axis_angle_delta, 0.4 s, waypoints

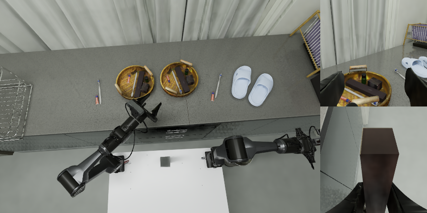R 25 -683 159, 7 -70 -71, -99 -10 0, 21. L 262 30 257, 71 -70 -1, -70 -71 0, 63. Camera -43 -8 1017, 33 2 -94, -5 -100 -3

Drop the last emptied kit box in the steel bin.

right position: -0.4 0.5 -0.9; rotation: 0.98 0.21 0.00 2.1; gripper: 1.8
left rotation: -0.67 0.66 0.35 0.1; gripper: 6.4
